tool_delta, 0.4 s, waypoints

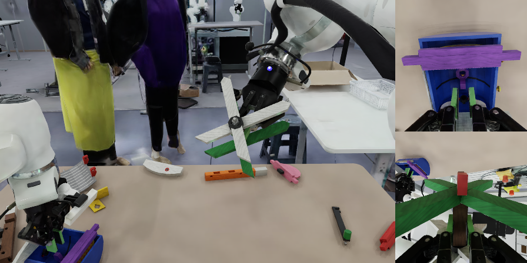R 86 280 571, -50 66 -56, 83 19 -53, 21. L -327 501 480, 0 100 0, -25 0 -97, 17. Camera 567, -1 44 90, 100 2 0

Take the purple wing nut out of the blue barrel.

R500500500500500500479 L498500539500498500499
